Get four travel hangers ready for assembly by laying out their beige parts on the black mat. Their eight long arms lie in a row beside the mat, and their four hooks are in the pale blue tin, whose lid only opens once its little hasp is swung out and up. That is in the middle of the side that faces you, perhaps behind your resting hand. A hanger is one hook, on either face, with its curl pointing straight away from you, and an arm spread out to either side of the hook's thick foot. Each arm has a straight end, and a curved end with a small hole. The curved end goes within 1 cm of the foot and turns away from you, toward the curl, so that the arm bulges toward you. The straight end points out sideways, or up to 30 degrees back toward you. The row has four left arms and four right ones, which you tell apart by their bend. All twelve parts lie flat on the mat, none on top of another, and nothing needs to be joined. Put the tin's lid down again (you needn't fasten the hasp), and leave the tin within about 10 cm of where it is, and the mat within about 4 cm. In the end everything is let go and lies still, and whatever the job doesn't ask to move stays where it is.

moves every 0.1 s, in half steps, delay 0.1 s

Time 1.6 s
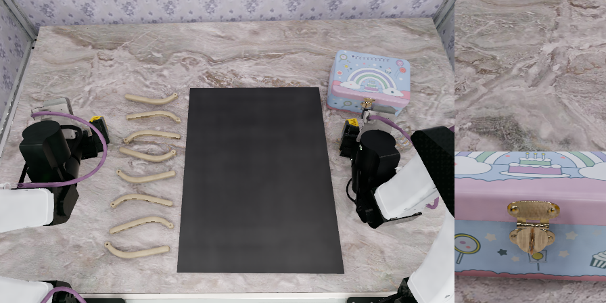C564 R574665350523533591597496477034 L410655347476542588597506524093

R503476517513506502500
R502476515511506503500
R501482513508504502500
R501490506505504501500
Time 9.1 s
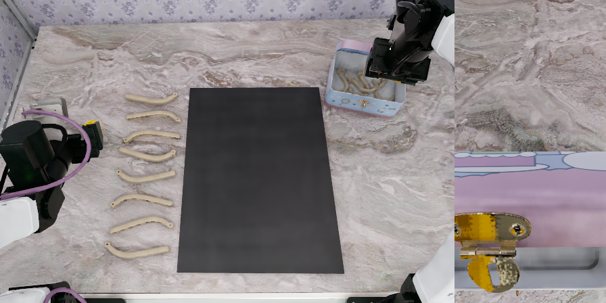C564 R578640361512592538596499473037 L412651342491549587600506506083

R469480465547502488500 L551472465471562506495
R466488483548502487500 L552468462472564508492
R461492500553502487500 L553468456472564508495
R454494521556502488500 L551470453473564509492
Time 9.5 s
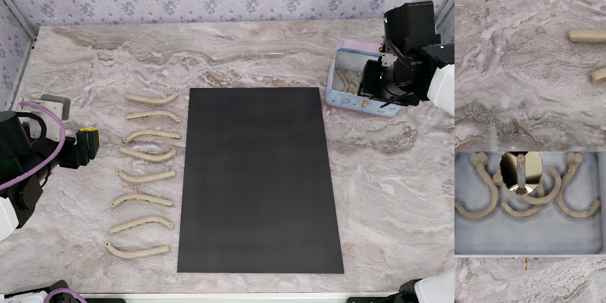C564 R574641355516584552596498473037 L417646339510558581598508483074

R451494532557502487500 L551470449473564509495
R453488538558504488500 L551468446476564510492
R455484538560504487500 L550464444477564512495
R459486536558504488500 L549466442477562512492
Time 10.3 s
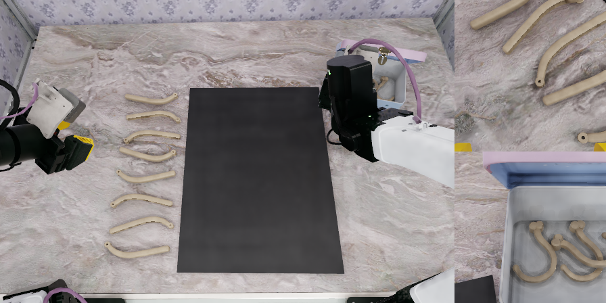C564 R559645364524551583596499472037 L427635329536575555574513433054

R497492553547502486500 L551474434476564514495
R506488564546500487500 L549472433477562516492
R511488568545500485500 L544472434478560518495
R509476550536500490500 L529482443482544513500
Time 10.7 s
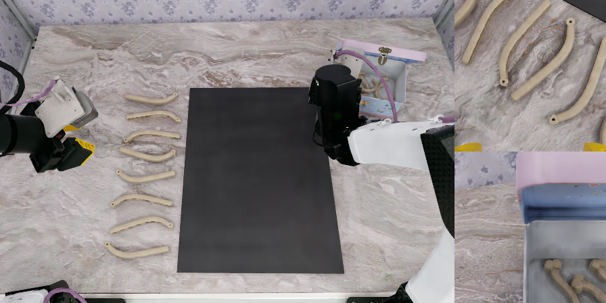C564 R558649373527534590596498472037 L433630324542582538550514415045

R510462552533500492500 L523486444482540513495
R506456548527498495500 L518488449483536515495
R507466550523498496500 L522482454485536514500
R505486532516496495500 L516484460487528510500
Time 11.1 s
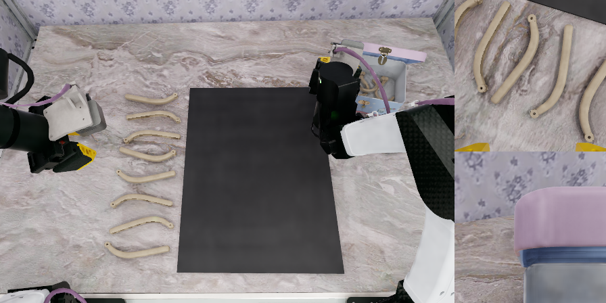C564 R560647381529522593595499470037 L437627320542587527532513406039

R503496524509494495500 L513486460487526510494
R496498521507494496500 L511488461487526510494
R493494523505492497500 L513486464488526512500
R492496521505492497500 L512486465489524509500
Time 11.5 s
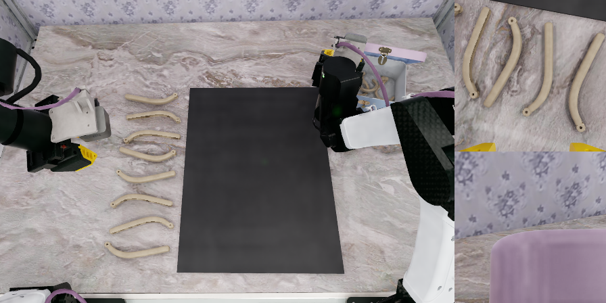C564 R562647386531518593595499468037 L439625317540589521520513403034

R492500519502490496500 L510488466489522509500
R493504516501490497500 L509488464489520509500
R491506512501490497500 L510488466489520509500
R487506510501490497500 L508488470488518507500
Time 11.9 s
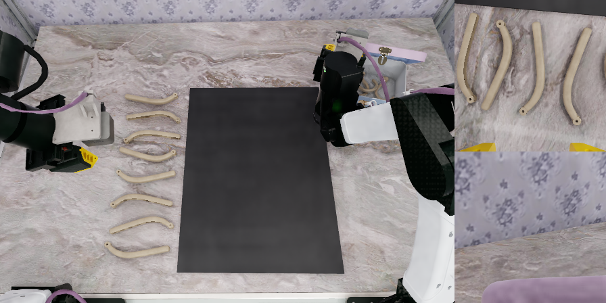C564 R564646389532516593595500468037 L441623315538591516510514401033

R485508507500490496500 L505492474489512504500
R486508504500490496500 L502496476489508504500
R487506501500490496500 L502496476489506502500
R487504501501490497500 L501496478489506502500
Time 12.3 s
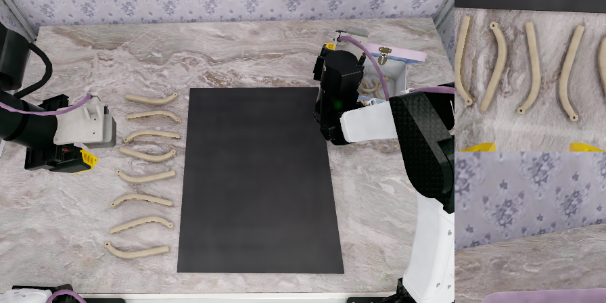C564 R564647389532517593595499468037 L442623314537592515507513401034

R487504501501490497500 L501496478491506501500
R489504502501492497500 L500496481491504501500
R493504500 L502498485494502501500
R496502498 L501500490
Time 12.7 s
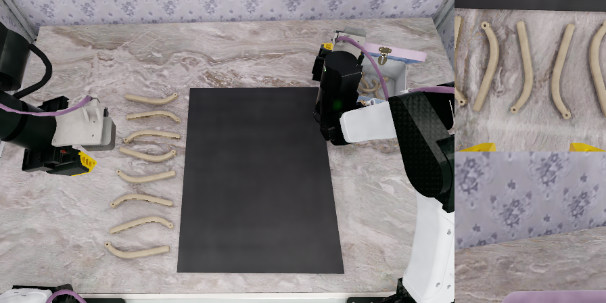C564 R562647390529516594596499471037 L442622313537592512505511401034

L501500495
R501504497
R501504497
R502506496
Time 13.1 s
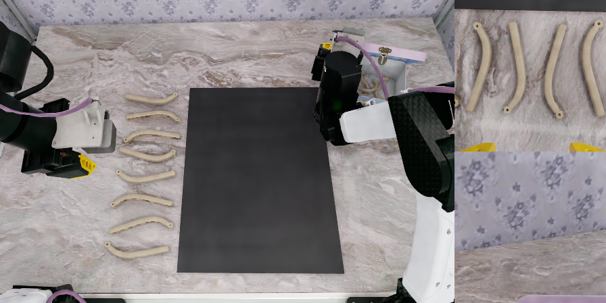C564 R562646390528515595596498472037 L442622311536593510504509400033

R502506496
R502506496
R502506496
R501504497
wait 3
R500502500498500501463
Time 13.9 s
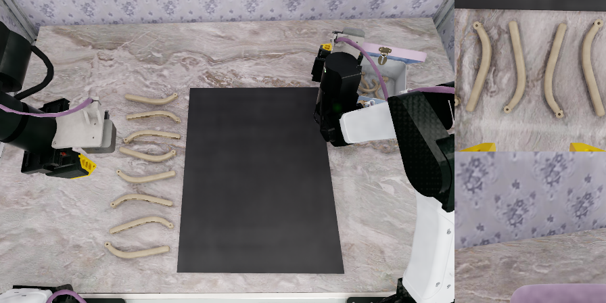C564 R562647389528516595596498472037 L442622311536593510504509400033

R500502500498500501463
R500502500498500501485
hold
R500500500496502500500
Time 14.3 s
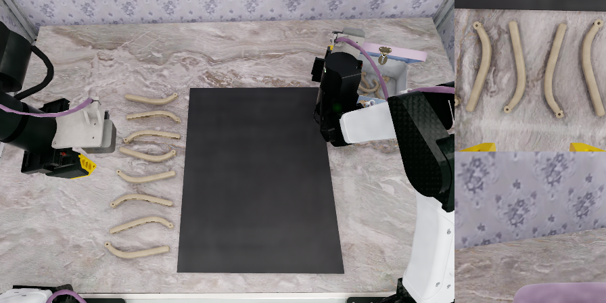C564 R562647390527516595596499472004 L442622311536593510504509400033

R502498499492502502500
R502496499483500506498
R503494498472500508498
R503494498463500508498
R505494497459500509498
R507496496457500510498 L504510495
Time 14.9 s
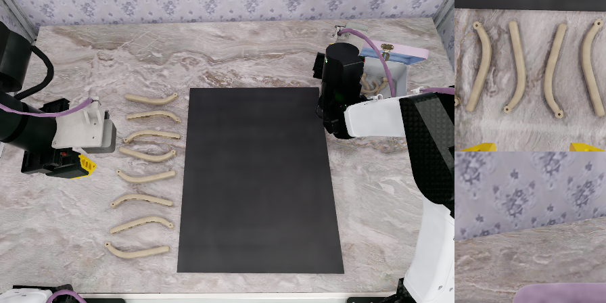C564 R562646390527526593596500472004 L442622311536593510504509400033

R505498492455500511498 L507522489501500497500
R505500490455500511498 L515546475502498496500
R506500487458500511498 L521564464505494492500
R506502483464500510498 L520554472505494492500
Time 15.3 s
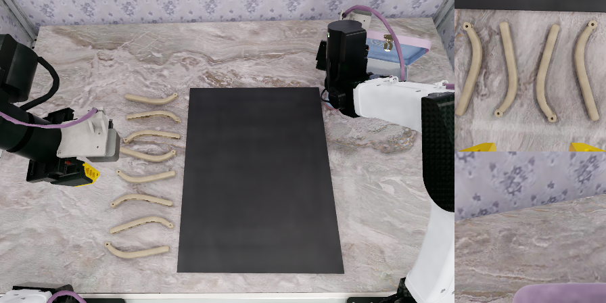C564 R563645391526542587596499472004 L443627308536593509504508400033

R506504480464500510498 L523552479508494490500
R505504478464500510498 L527556484510492489500
R505506478464500510498 L529562478510494489500
R505506478462500511498 L532562476509492488500
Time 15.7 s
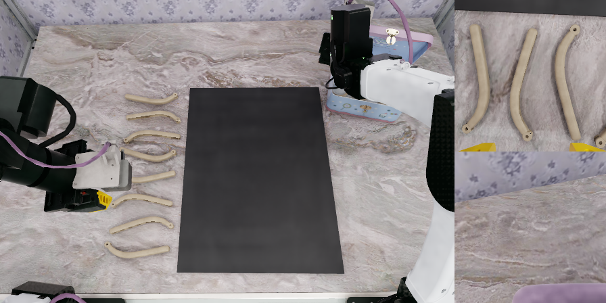C564 R563644392524554581596499472004 L446637300538592510506508401033

R505508481462500511498 L533562480511490487500
R506508483464502510498 L533564480509490488500
R505510490466502509498 L532566479509490488500
R505510490466502509498 L533566480511490487500
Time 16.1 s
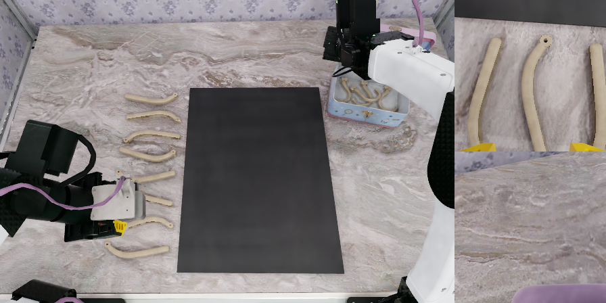C564 R564644390521567572596499473004 L450648293540591512509510401033

R505512490467502508498 L531566481512488488500
R503512486474502507498 L523544496511488491500
R503512486476502507498 L518534503509488492500
R503512486476502507498 L515532505508488493500
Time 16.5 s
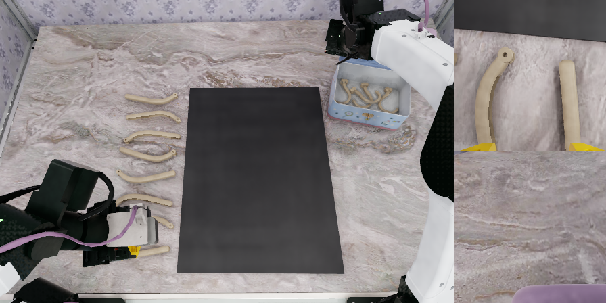C564 R565644390518575564596499473004 L454658287544589515511511401033

R504512488476502507498 L512538497505492497500
R504512488478502506498 L511534496503492498500
R503512486480504505498 L510526501505492497500
R503512486483504506498 L508522505505492497500
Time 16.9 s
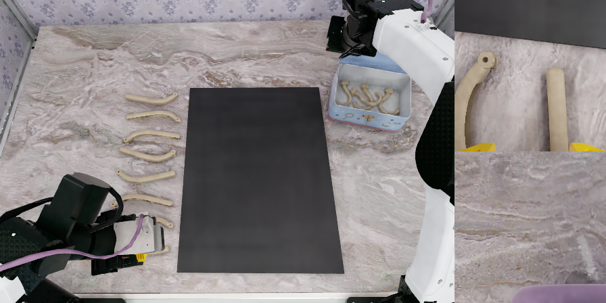C564 R565644391516580558596499474004 L456664284544588516514511402033

R503512486484504505498 L507518508505494497500
R503512486484502505498 L504516507503494498500
R503512489484502505498 L503518505502496499500
R503512489484502505498 L501520502
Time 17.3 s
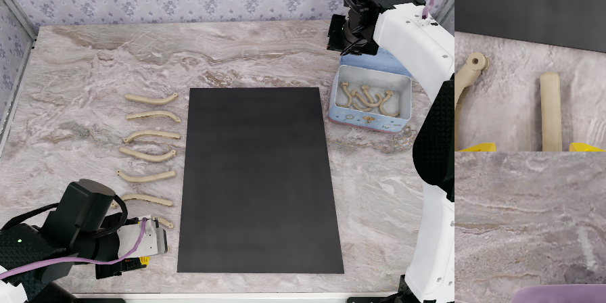C564 R565644390516582555596499473004 L456666283544588517516510402033

R503512489484502505498 L501520502499498503500
R503512489486502504498 L501516502
R502512487489504504498 L501512506
R502512487490504503498 L501510506
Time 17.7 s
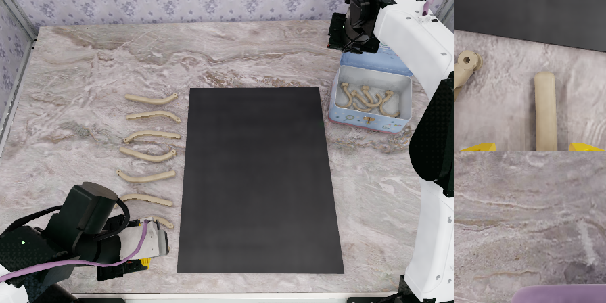C564 R565644390515584552596499474004 L456667283544588516516510402033

R502512487490504503498 L501510506
R503512489492502502498 L500510504
R502510492494502501498 L500510504
R500510493 L500508504
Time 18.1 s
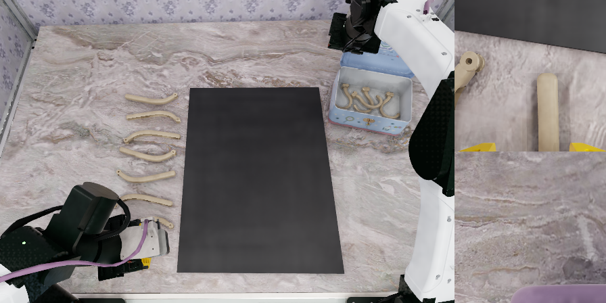C564 R565644390515585551596499473004 L456667283543588517517511402033

R502508496 L500504504
R501508497
R501508497
R501508497
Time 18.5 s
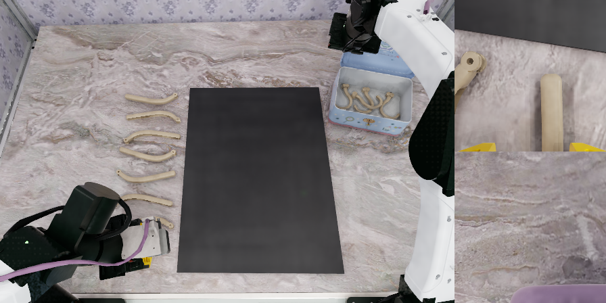C564 R565644390515585551596499472004 L457668284543588518517511402033

R501508497
R501508497
R501508497
R501508497
R501506497
R501506497
R501506497497500499526
R500506496497500499526
R497502490499498498518
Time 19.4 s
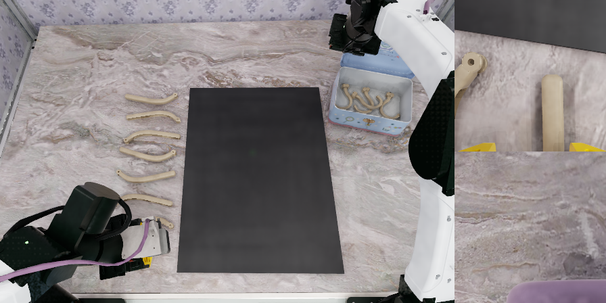C564 R566647388515587548596499472019 L457668284543588518517511402033

R491476493509498499500
R486460480513498499500
R480458459511498498500
R486452438508498498500
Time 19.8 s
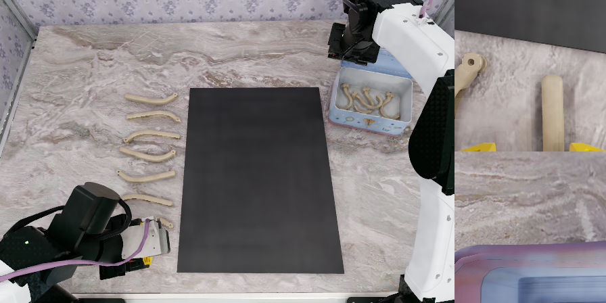C564 R566650385515588545595499470028 L457668284543588518517511402033

R489450432509496499500
R506446429509496499500
R523444430509496499500
R528438441512496500500
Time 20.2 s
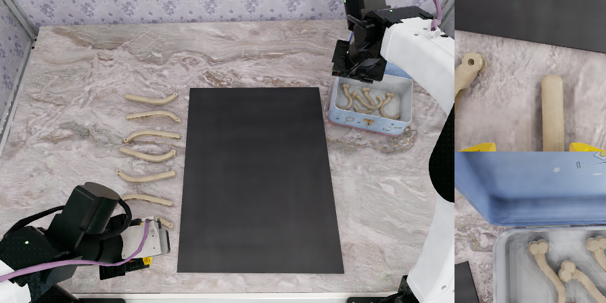C564 R567651372515590540595497470028 L457668284543588518517511402033

R533428454516496500494
R533422466519494500494
R527426472519492500500
R520432479518490499500
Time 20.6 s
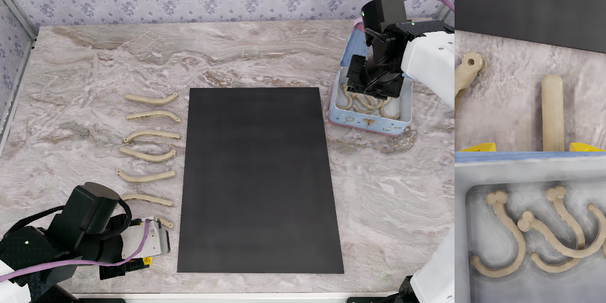C564 R572650362514592536595498468023 L457668284543588518517511402033

R516438484517490497500
R508442490517490497500
R508442493517490497500
R509444495519490496500
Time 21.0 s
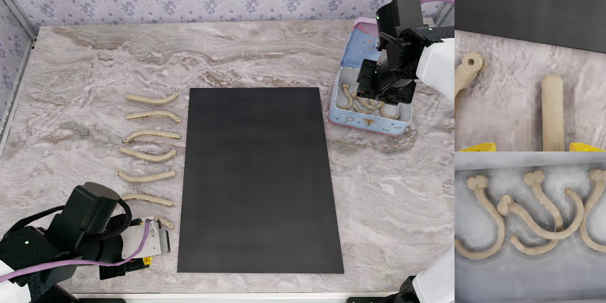C564 R575648357513593536595499468023 L457668284543588518517511402033

R509442495519490496500
R509442495519492496500
R508440498519492496500
R506442499519492496500
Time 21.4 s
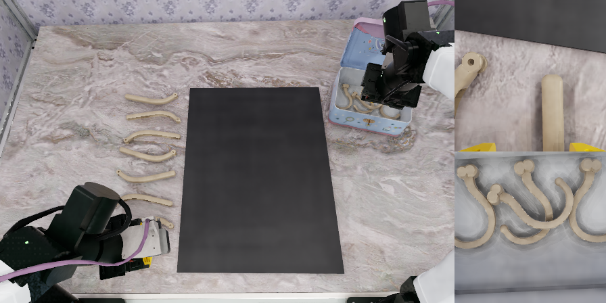C564 R577648355513593535595499469023 L457668284543588518517511402033

R504444502519492496500
R501446506519492496500
R501448509519492496500
R501448509519492496500
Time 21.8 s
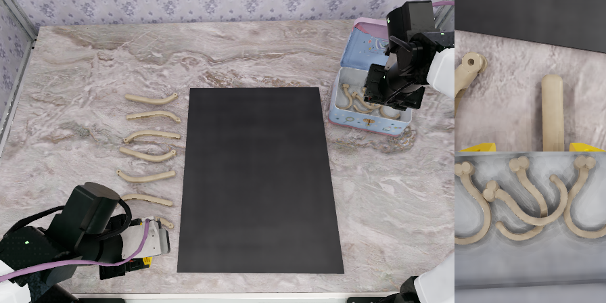C564 R578647354513593535595499469023 L457668284543588518517511402033

R499450510519492496500
R500462512515496498500
R500480512511498498500
R500496512
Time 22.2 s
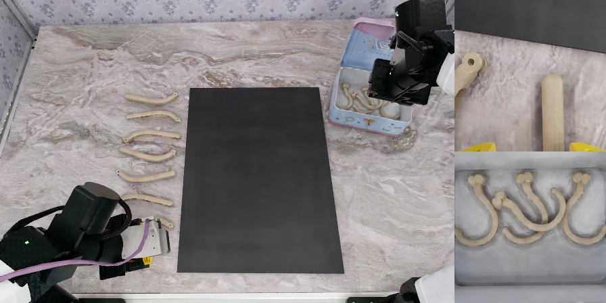C564 R577641354513590541596500472023 L457668284543588518517511402033

R500500507
R500502504
hold
hold
